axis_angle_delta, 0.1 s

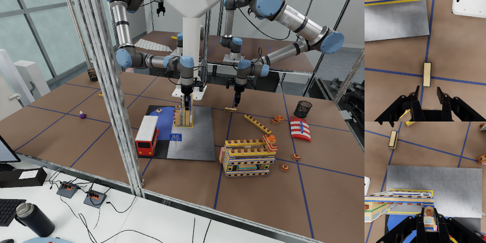R 472 105 157, 1 2 -100, 97 23 1, 31. L 194 410 67, 0 0 -100, -100 -8 0, 54. Camera 1442 365 842, -75 -23 -62, -29 96 0

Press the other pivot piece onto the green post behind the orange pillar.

right position: 0.0 0.0 0.0; gripper: 4.6
left position: 0.2 0.3 -2.3; rotation: 0.01 -0.01 -1.00 0.4; gripper: 5.4
